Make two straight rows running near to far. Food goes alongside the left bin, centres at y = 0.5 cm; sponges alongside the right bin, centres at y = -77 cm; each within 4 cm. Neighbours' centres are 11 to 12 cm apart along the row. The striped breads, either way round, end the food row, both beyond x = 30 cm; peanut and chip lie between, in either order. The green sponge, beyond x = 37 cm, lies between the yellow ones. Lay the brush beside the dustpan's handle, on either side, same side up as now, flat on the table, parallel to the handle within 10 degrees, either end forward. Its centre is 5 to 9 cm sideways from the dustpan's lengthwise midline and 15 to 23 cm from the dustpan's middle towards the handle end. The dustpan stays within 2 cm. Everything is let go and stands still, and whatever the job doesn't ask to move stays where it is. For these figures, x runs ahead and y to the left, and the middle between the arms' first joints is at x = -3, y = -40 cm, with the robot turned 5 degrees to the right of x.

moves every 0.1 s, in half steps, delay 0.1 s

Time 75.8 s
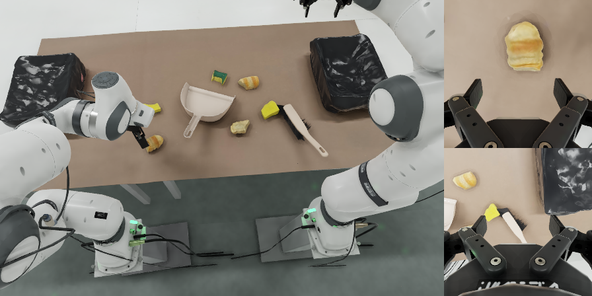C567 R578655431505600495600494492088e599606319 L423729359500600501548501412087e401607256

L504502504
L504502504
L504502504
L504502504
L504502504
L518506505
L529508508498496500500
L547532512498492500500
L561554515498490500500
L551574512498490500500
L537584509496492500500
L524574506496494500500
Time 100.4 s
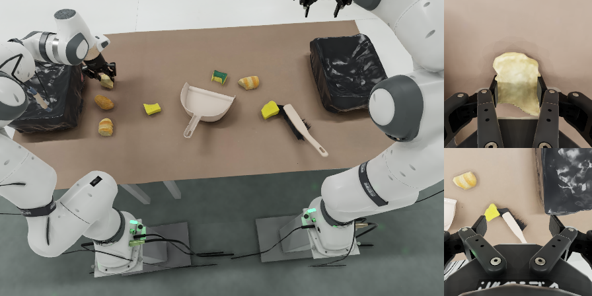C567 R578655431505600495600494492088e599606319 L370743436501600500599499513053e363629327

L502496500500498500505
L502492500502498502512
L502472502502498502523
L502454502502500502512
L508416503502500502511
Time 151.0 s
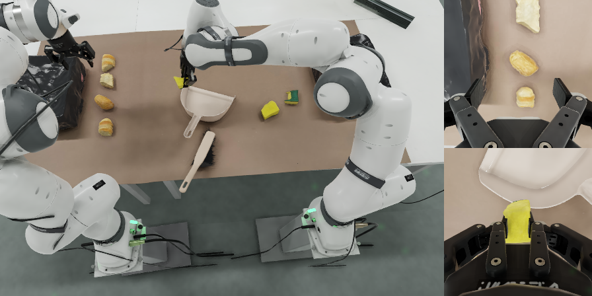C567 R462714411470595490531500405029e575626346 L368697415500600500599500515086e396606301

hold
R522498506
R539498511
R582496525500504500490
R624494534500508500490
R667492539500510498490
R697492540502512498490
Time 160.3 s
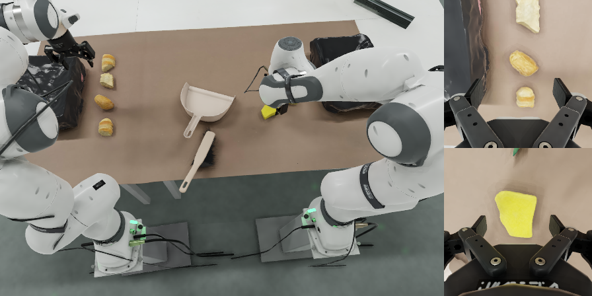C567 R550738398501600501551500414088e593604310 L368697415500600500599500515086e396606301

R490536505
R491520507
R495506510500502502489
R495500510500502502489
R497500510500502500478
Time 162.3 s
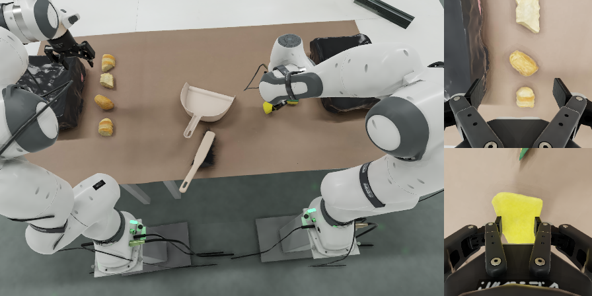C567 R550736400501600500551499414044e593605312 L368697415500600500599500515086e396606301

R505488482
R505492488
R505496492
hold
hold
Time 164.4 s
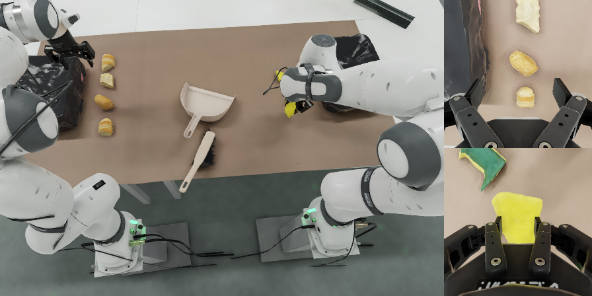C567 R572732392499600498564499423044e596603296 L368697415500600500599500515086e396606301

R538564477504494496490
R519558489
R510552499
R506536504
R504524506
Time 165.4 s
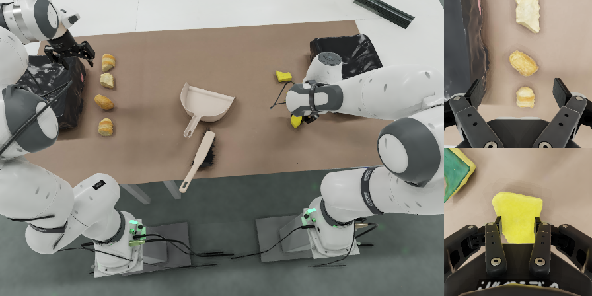C567 R578742388499600500567500425044e596603298 L368697415500600500599500515086e396606301

R506504502
R506502502
R504502502
hold
hold
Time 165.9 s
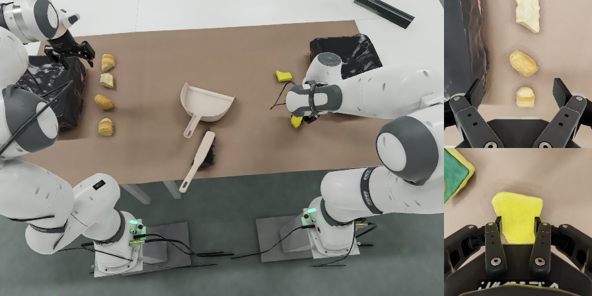C567 R578743388500600500567500426044e596603298 L368697415500600500599500515086e396606301

hold
hold
R498498502500502500514
hold
R498498502500502500507
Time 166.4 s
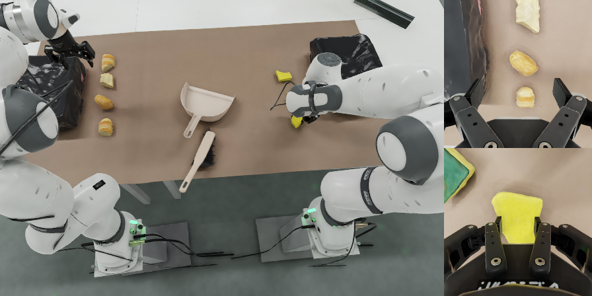C567 R578743388500600500567500426046e596603299 L368697415500600500599500515086e396606301

hold
R500498500500502500505
R500500500500500500512
R500486498500500500523
R500470498500500500511
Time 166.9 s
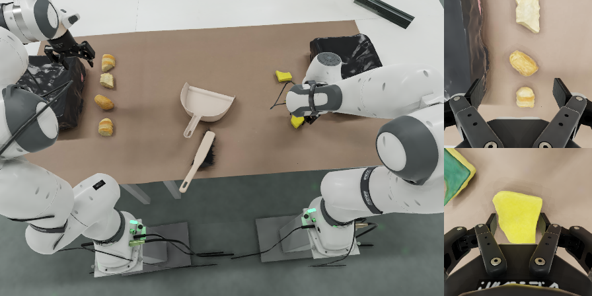C567 R578742388500600500567500426063e596603298 L368697415500600500599500515086e396606301

R502438502500500500511
R506406500
R519364514
R532334523
R547322536502498500508
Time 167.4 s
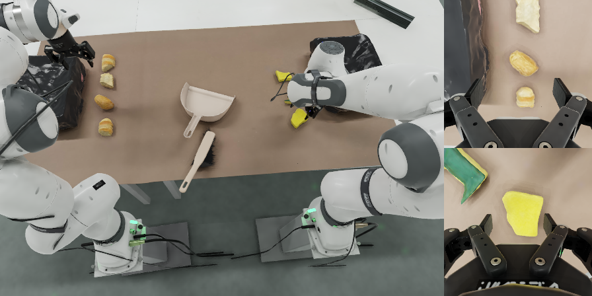C567 R579732391500600499566499425074e596603294 L368697415500600500599500515086e396606301

R559324547502496500508
R562350551500496502511
R558376553
R545414544498494502505
R531440535498494502500
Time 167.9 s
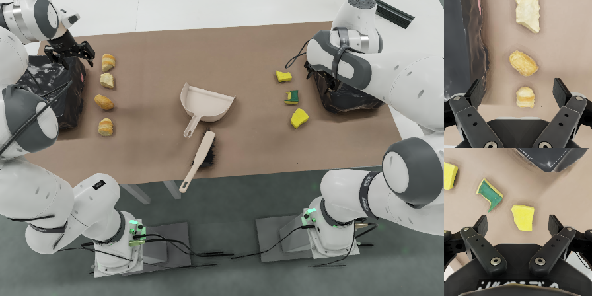C567 R589703402501600501564500424086e597603286 L368697415500600500599500515086e396606301

R515470519496492502500
R504490506496492502500
R498498498494492504500
R498500494496492504500
R498498494496492504500
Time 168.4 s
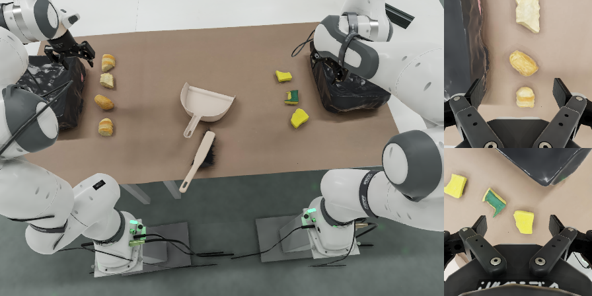C567 R592698406501600501564500423087e598603288 L368697415500600500599500515086e396606301

R498496494496492502500
R496496496498494502500
R496496498
R496498498
R496500498
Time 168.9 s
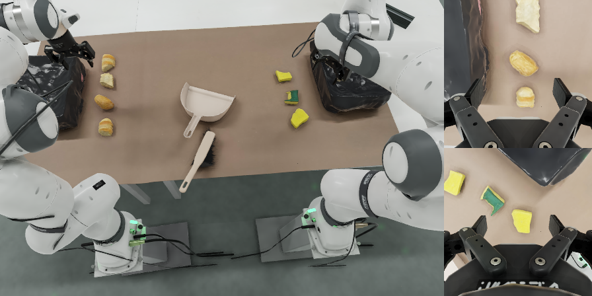C567 R592697405501600500567499426087e598603288 L368697415500600500599500515086e396606301

R496500498
R496500500
R496500500
R496500500
R496500500
R496500500
R496500500
R496500500
R494500500
R494500500
R496500500
R496500500
hold
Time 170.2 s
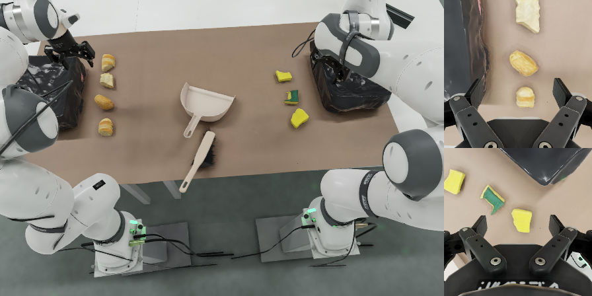C567 R592697405501600500567499426087e598603288 L368697415500600500599500515086e396606301

done
